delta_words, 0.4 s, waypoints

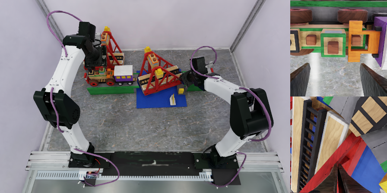R 179 752 540, -11 73 67, 43 64 -63, 0. L -254 634 539, 0 87 49, 100 -1 2, 55. Camera 850, -3 87 49, 100 3 0

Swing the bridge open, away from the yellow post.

R left 2 up 7 away 36 tipaway 2 ccw 7 tipleft 1 L open 1
